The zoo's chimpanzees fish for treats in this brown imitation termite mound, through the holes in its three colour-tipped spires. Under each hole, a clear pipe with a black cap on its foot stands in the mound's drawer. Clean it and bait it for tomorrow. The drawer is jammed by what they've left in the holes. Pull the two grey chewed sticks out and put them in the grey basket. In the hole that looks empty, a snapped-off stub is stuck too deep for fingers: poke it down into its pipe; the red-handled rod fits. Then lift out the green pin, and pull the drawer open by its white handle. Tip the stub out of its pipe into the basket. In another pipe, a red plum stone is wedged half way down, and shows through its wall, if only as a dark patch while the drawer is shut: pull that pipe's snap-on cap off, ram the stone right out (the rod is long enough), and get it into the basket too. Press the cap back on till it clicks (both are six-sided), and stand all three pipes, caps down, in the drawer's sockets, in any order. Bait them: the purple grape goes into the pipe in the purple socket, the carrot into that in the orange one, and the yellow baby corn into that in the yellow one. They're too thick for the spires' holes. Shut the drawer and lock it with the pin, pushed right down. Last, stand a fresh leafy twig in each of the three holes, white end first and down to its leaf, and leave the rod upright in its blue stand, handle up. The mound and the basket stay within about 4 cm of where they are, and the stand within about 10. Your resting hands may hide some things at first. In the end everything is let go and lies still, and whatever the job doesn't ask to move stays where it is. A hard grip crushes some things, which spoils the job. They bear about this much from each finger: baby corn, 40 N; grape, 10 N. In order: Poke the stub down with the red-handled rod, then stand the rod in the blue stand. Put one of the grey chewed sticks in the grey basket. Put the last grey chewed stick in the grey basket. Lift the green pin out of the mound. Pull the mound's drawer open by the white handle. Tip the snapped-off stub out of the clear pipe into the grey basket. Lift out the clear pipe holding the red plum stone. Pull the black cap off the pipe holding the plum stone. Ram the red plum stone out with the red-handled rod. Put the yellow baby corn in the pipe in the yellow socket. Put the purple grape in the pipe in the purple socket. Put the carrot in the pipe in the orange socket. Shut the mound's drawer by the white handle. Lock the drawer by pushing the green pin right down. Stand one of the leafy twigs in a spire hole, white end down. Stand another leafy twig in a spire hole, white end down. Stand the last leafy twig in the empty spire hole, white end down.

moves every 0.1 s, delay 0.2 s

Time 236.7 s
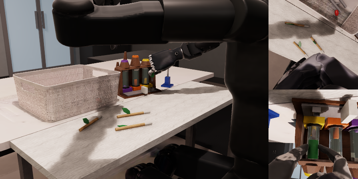C517 R523573544458562567417505444017e617519539 L487531470504600498526501596028e475508383

R499509498
R499509498
R499506498
R499504497e501508498
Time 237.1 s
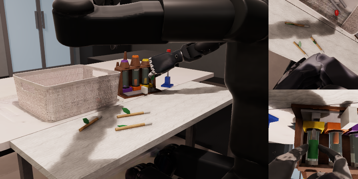C517 R523576544458562567417505444017e617521539 L487531470504600498526501596028e475508383

R499503497e501507499
R500503498
R500503498
R499502498
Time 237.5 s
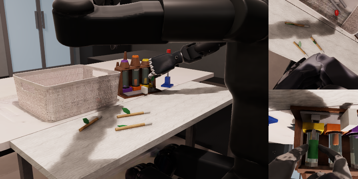C517 R523577544458562566417504444017e617522538 L487531470504600498526501596028e475508383

R499502498
hold
hold
hold
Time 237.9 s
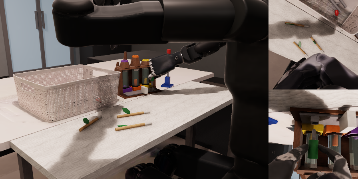C517 R523577543458562566418504443017e617523538 L487531470504600498526501596028e475508383

hold
R500502500
R500504500
R500507500
R500508499
R500506499
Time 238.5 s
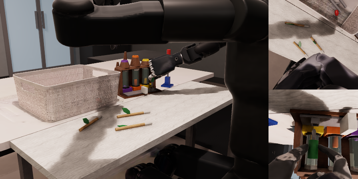C517 R523579544458562566418505443017e617523538 L487531470504600498526501596028e475508383

R500506499
R500506499
R500505499
R501503499e502507499
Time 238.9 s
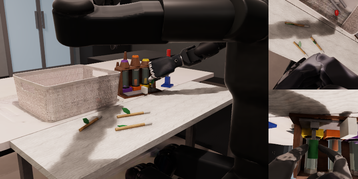C517 R523580544458562566418505443017e617525538 L487531470504600498526501596028e475508383

R501502500e502506499
R501502500
hold
hold
